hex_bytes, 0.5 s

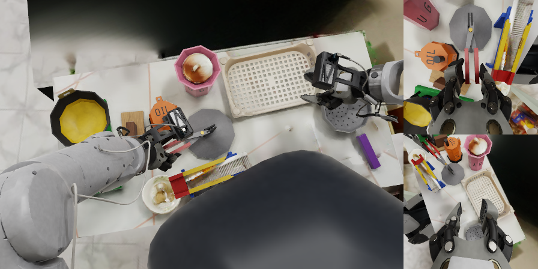R 240 801 282, -73 67 18, 24 0 97, 43. L -74 910 161, 44 86 26, 50 0 -86, 32. Camera 1011, 0 98 21, 100 0 0

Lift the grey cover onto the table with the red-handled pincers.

800800800800800800A2B7D87FC83E80080F80A80D
